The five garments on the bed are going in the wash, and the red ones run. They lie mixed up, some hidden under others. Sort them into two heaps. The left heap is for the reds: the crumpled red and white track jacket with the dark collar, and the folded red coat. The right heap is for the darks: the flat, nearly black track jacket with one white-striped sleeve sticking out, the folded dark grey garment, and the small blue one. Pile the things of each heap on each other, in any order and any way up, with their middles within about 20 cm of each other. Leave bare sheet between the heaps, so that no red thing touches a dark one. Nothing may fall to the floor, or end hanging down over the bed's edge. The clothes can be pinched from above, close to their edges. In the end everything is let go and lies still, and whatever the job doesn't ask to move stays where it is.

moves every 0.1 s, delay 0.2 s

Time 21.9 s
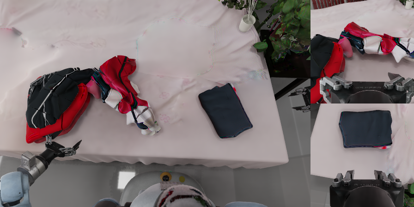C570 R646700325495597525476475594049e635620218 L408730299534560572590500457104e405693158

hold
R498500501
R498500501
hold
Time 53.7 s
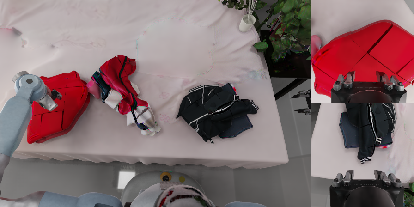C570 R646700324494596526477474594049e635620217 L376741340483597517429500429050e382650240

L497504501
L497504502
L498503502
L498502502500499501500
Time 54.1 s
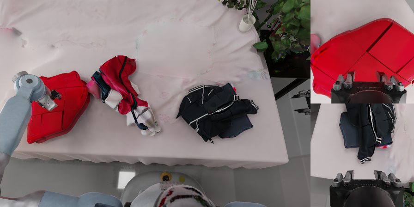C570 R646700324494596526477474594049e635620217 L375743341483597517429500429050e382649240

L498503502
L498503502
L499502502
L499502502
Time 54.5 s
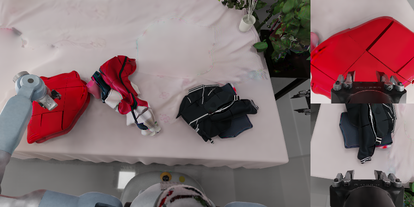C570 R646700324494596526477474594049e635620217 L373744341482597517430500429050e383649242

L498502502
L498503502
L498503502
L498503502
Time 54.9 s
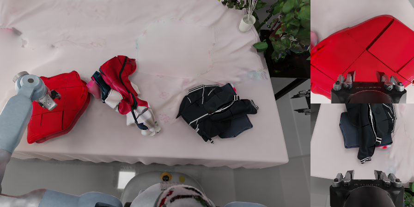C570 R646700324494596526477474594049e635620217 L373745342482597517430500428050e383649242

L498503502e504494505
L498503502e504494505
L497503501
L497503502
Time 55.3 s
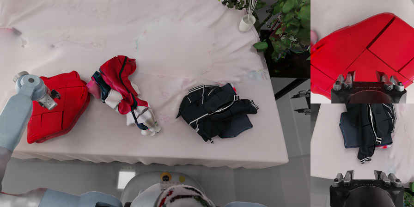C570 R646700324494596526477474594049e635620217 L372746343482597517430500429050e384648244

L497503501
L498503502
L499503502
L498503502
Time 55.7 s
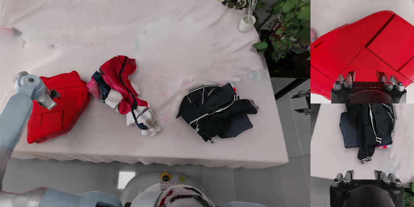C570 R646700324494596526477474594049e635620217 L371748343482597517430500428050e384648245

L498503502
L498503502500499500500
L499502502
L500502502
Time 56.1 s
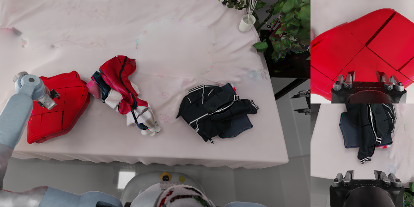C570 R646700324494596526477474594049e635620217 L370749344482597517431500428050e384648246

L500503502
L500504501
L500504501
L500504501e504495505
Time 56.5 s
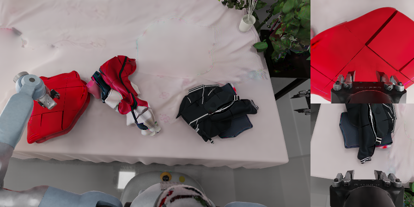C570 R646700324494596526477474594049e635620217 L369750344482597517431500428050e385648247

L499504502e504495505
L498504501
L499505500
L500504501
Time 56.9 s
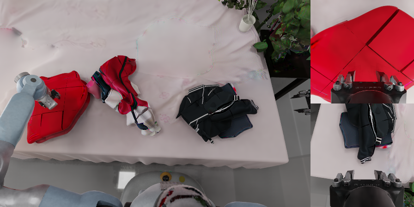C570 R646700324494596526477474594049e635620217 L369752345482597517431500428050e385647248

L500504501
L499504501
L500504501
L500500500
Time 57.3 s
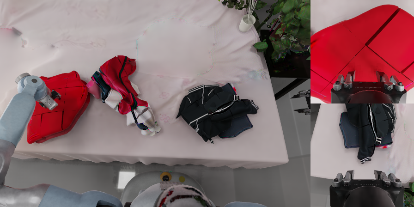C570 R646700324494596526477474594049e635620217 L369753345482597517431500428050e385647249

L500500500
hold
hold
L501502500500500500485
L500504500500500500485
